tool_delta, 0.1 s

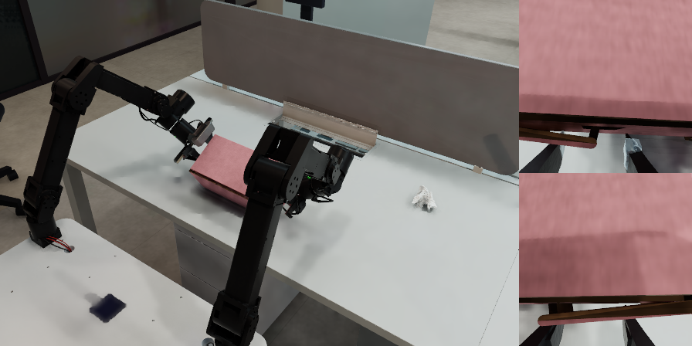R 88 766 1002, -40 64 65, 57 -38 73, 43. L -137 765 1174, 74 64 -21, -54 39 -74, 44. Camera 833, 0 57 82, 100 0 0

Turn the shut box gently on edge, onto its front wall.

R513512496489504487501 L513490496510504512500
